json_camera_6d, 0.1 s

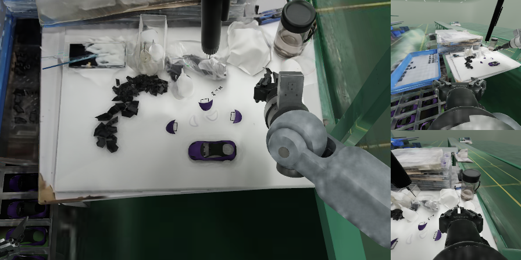R 163 -122 1052, 1 -47 88, 100 1 0, 10. L -342 138 854, 21 -54 81, 97 25 -8, 102. Camera 991, 0 -33 -94
{"right": {"position": [0.163, -0.122, 1.052], "rotation": [0.006, -0.882, -0.472, 1.000, 0.008, -0.004], "gripper": 0.010}, "left": {"position": [-0.342, 0.138, 0.854], "rotation": [0.155, -0.802, -0.577, 0.965, 0.247, -0.084], "gripper": 0.102}}

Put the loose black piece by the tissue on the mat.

{"right": {"position": [0.170, -0.098, 1.045], "rotation": [0.042, -0.885, -0.465, 0.998, 0.058, -0.020], "gripper": 0.003}, "left": {"position": [-0.342, 0.138, 0.854], "rotation": [0.155, -0.802, -0.577, 0.965, 0.247, -0.084], "gripper": 0.102}}
